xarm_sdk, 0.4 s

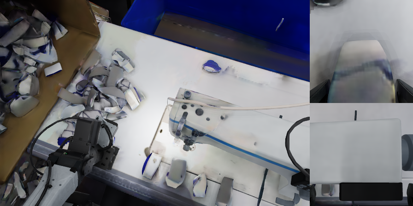R 273 -275 309, 47 0 -89, 1 -100 0, 98. L 194 256 21, 41 4 -91, -2 -100 -6, 70. Camera 46 27 812, 40 15 -90, 36 -93 0
right.set_servo_cartesian([272.8, -274.6, 309.0, 179.9, -27.7, 0.6])
right.set_gripper_position(848)
left.set_servo_cartesian([194.4, 256.1, 20.6, -176.4, -24.1, -2.9])
left.set_gripper_position(604)

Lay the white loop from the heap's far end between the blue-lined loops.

right.set_servo_cartesian([272.7, -274.6, 309.2, 179.9, -27.8, 0.6])
right.set_gripper_position(850)
left.set_servo_cartesian([189.7, 254.4, 80.3, -176.1, -24.4, -0.5])
left.set_gripper_position(608)
